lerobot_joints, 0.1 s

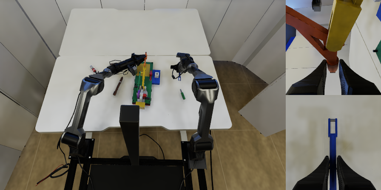R joints 5 127 -92 -11 34 19, 527 -267 72, 47 -5 -88, -9 -100 1, 10. L joints -16 152 -112 58 -60 53, 565 -15 137, 45 -89 7, 12 -2 -99, 18. Camera -198 -17 968, 50 0 -87, 3 -100 2
{"right_j1.pos": 5.1, "right_j2.pos": 127.1, "right_j3.pos": -91.9, "right_j4.pos": -10.5, "right_j5.pos": 33.6, "right_j6.pos": 18.7, "right_grip.pos": 10, "left_j1.pos": -16.3, "left_j2.pos": 151.9, "left_j3.pos": -111.6, "left_j4.pos": 58.4, "left_j5.pos": -60.4, "left_j6.pos": 53.0, "left_grip.pos": 18}

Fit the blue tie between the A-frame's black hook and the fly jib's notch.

{"right_j1.pos": 13.6, "right_j2.pos": 121.7, "right_j3.pos": -92.3, "right_j4.pos": -14.5, "right_j5.pos": 41.2, "right_j6.pos": 26.9, "right_grip.pos": 0, "left_j1.pos": -16.3, "left_j2.pos": 151.9, "left_j3.pos": -111.6, "left_j4.pos": 58.4, "left_j5.pos": -60.4, "left_j6.pos": 53.0, "left_grip.pos": 4}
